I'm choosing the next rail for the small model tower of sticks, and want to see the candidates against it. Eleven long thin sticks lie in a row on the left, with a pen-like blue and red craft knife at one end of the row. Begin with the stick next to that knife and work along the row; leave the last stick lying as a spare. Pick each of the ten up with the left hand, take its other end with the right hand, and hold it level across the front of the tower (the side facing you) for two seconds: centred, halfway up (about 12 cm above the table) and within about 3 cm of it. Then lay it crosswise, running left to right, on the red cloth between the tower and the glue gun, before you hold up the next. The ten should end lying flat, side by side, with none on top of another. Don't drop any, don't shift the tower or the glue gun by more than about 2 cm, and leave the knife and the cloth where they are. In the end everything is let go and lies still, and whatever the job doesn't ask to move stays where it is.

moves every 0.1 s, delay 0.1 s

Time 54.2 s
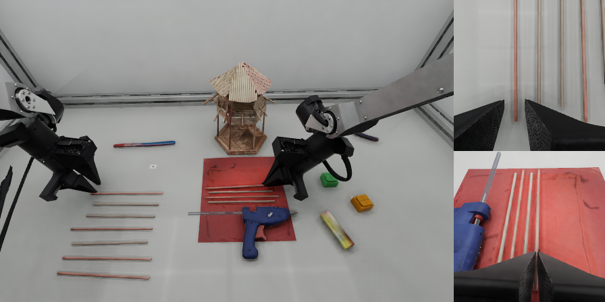C546 R523616331441581499499500600006 L420613329526597500499500400024

R502497500500500500508 L500512499
R503493501 L501513498
R504491501 L502510499
R504489502 L502506499
R503491503 L501502500
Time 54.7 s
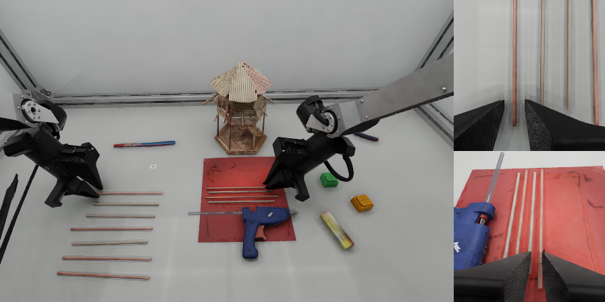C546 R524615330441581497498502600013 L419619328526597500500500400024

R502494503
R501496503
R500497502
R500497502
R500497502
R500498502
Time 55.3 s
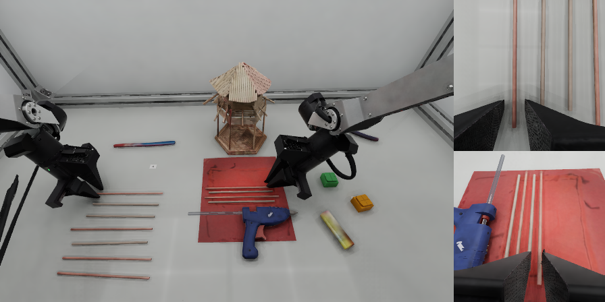C546 R524614330441581498498501600013 L419619328526597500500500400024

R500498501
hold
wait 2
R501498500500500500516 L500500500500500500476
R502495500500500500516 L500501500500500500476
R504487500500500500509 L500501500500500500490
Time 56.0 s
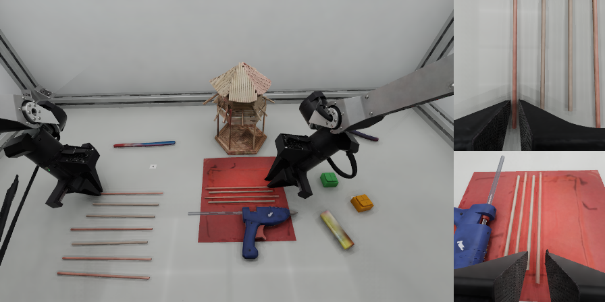C546 R525612330441581498498501600028 L419619328526596500500501400003

R505481500
R507476503506500501500 L502492501
R508473505511500501500 L503483501
R509473505514501502500 L516466505
R509476506517501502500 L528453511
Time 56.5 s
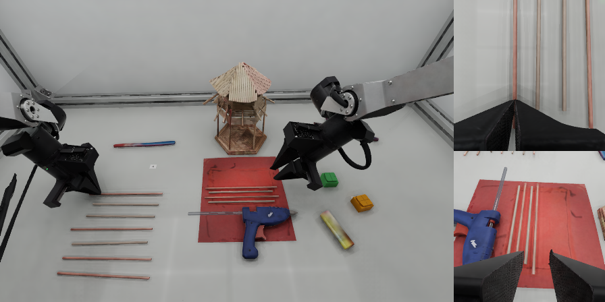C546 R527602332440580507498490599029 L421614328527596498501498400003

R509478507518500502500 L543454517506501501498
R508479507518500502500 L551461520509500500498
R508480509517500502500 L558470520516501500498
R507480511517500501500 L559475521522500500498
R506482513517500501500 L560480519524500501498
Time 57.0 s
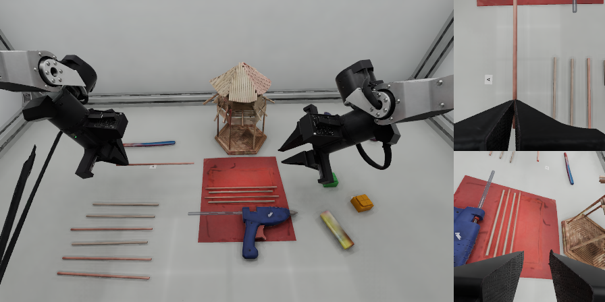C546 R531591338437571532498458591029 L450595339527593524502524403003

R505483515517500502500 L560486518523501501498
R503488517516500502500 L562490518523501501498
R500491518515500501500 L561492519524500501498
R494498520510499501500 L558494519521500500498
R489504522505499501500 L555497518517501500498
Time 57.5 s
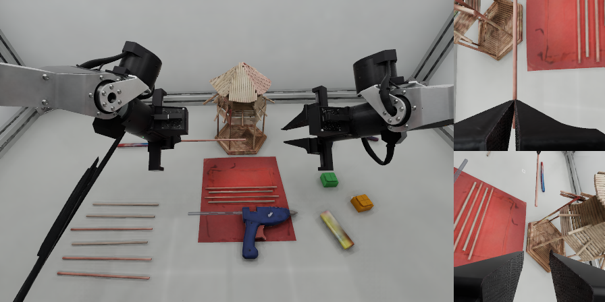C546 R532585346436560547499438578029 L477590348526579556501558418003

R487511520 L544500516509500500498
R486513516 L538497516504500499498
R487513510 L525493514
R489511508 L516493511
R492508505 L507495505
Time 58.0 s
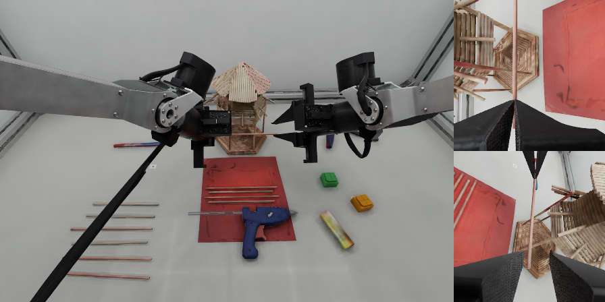C546 R527590353435559548499436577029 L493591354527574562500564423003

R494506504 L503496502
R496504502 L501498500
R497502501 L501498500
R498501500 L501498500
L501498500
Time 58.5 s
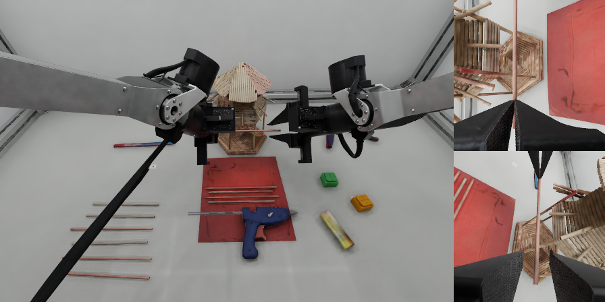C546 R526591354435560548499437577029 L494590354526574562501564423003

hold
hold
hold
R499501500500500500471
R499501501500500500471
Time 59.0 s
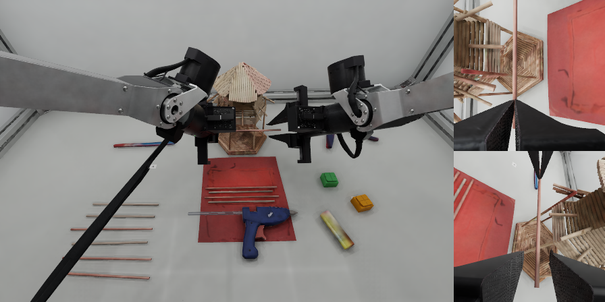C546 R525591354435559548499437577016 L494590354526574562501564423003

R499501505500500500484 L500500505
R499502509 L500499510
R499501511 L500499512
R500501511 L501499512
R500501507 L501499508
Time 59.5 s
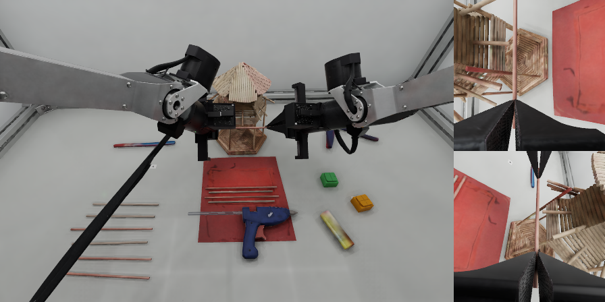C546 R525591359436559549499436577003 L493590358525574562501564423003

R500501503 L501499504
hold
hold
hold
hold
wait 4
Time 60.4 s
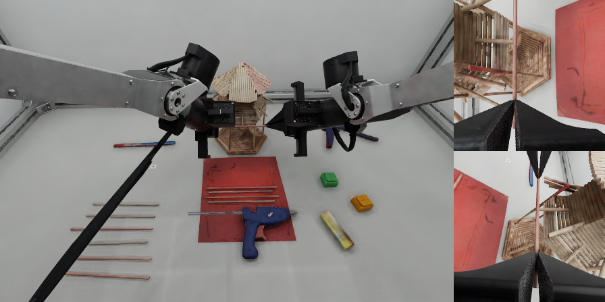C546 R525591359436559548499436577003 L493590359526574562501564423003

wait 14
R501500496 L500500496500500500522
R501500492 L500500492500500500522
R501501489 L494498488500500500515
R500500488 L486498485
R499505481497501499497 L470498477498499501500
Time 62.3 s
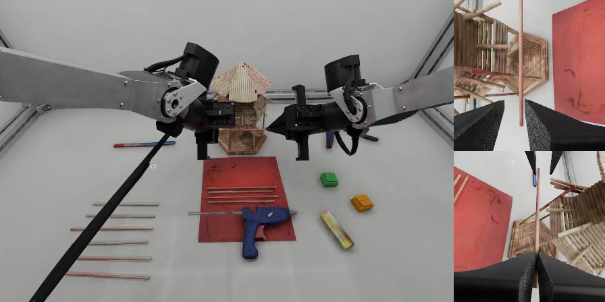C546 R525592356435560548499437578003 L493588355527573562500564424024

R498510473492501499497 L455498471496499501500
R498515471483502498497 L443503467488499501500
R498518473475502497497 L439509465482499502500
R497519477473502497497 L437513467478498502500
R497519482474502497497 L439515467477499501500
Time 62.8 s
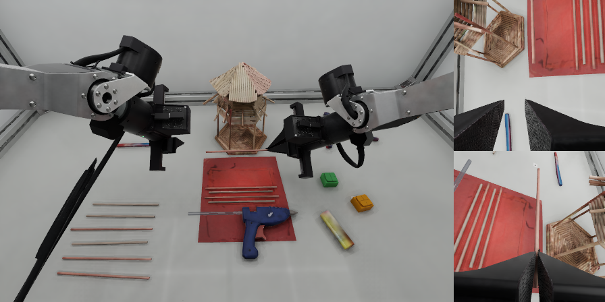C546 R524599343438573528499464593003 L468588341528584546499548413024

R497521484476501497497 L440517470477499501500
R497522487478500497497 L440518471477499501500
R497524489482500498497 L442520472478499501500
R498526491485501498497 L443523474478498501500
R499526493491501499497 L449528477482498501500
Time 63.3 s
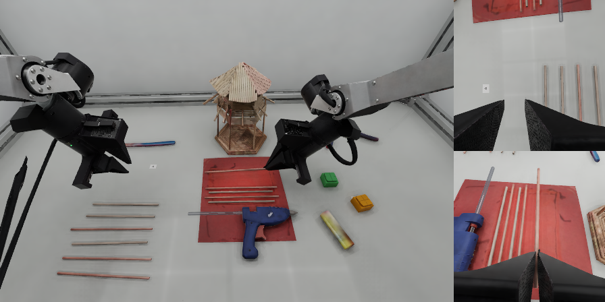C546 R523609336441581502499497600003 L439597327527596511497512401024

R499524496496501500497 L454530480486499501500
R499518498 L468530484492499500500
R499513498 L478530487496498500500
R500507499 L488524491
R500503499 L494518493
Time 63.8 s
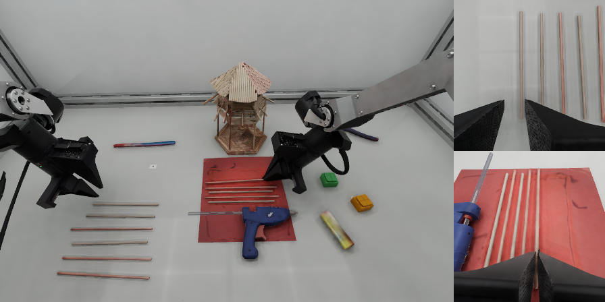C546 R523616335441581499499500600003 L425611322527596501498502400024

L497510495
L498505496
L498503497
L498502497
L498502497
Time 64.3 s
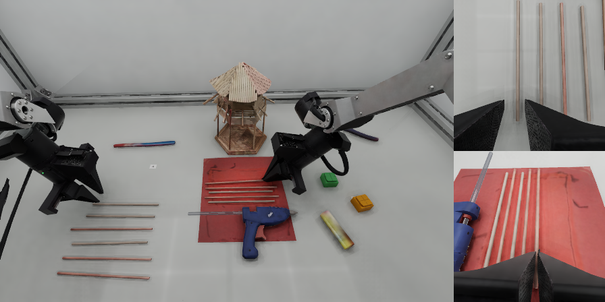C546 R523616335441581499499500600003 L425612321527596501498501400024

L498502497
L498502497
L499501498
hold
hold
